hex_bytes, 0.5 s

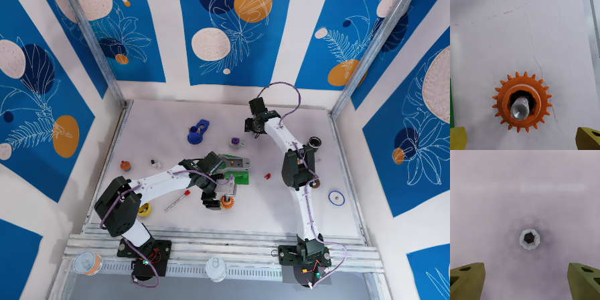R 173 907 724, 0 86 51, 100 2 -4, 58. L 8 891 360, 49 87 -6, -15 1 -99, 77. Camera 991, 2 84 55, 100 -3 0

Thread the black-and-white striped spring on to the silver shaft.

82583695A7BC81187061B8008008008008008002A2
